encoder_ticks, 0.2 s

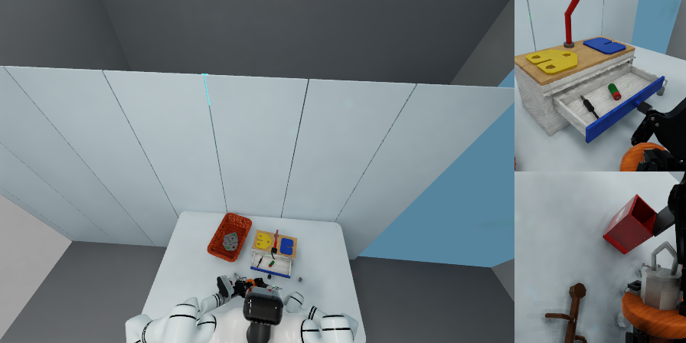R joints 8 110 -147 -92 -166 -31 -229, 249 21 56, 36 57 -74, 84 14 52, 30. L joints 7 -88 149 101 -5 0 -19, 229 56 117, 48 -68 -56, -79 -61 7, 10. Camera -67 14 1340, 68 2 -73, 5 -100 2
2136,3298,376,998,161,1699,-558,30,2123,1044,3746,3195,1994,2051,1837,10

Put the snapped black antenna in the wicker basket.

2136,3298,376,998,161,1701,-558,1,2148,1090,3744,3233,1994,2065,1837,0
